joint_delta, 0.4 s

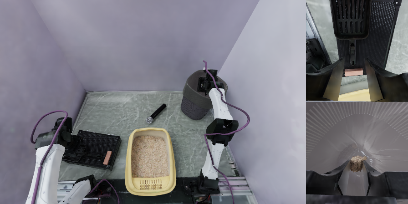R joints -7 129 133 -44 2 -1, 586 -390 221, 76 -13 -64, -15 -99 2, 29. L joints 16 61 63 -77 -19 -64, 173 380 186, 16 38 -91, 98 -17 10, 45. Camera -50 -2 858, 63 -4 -78, -3 -100 3

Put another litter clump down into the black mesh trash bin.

R492519532467481502471 L500500500500500500501
